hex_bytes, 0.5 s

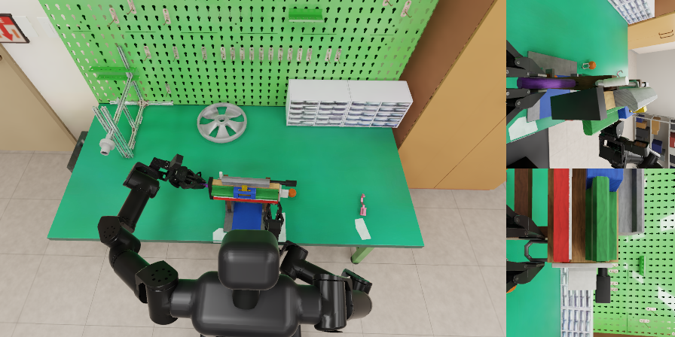R 88 1240 607, 6 -1 100, 100 1 -6, 31. L -230 1198 684, 86 51 -6, -7 0 -100, 16. Camera 1428, 0 84 54, 100 0 0

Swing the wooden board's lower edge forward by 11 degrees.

80480F7FE7FF809803C6483A7FA840800800800FE2
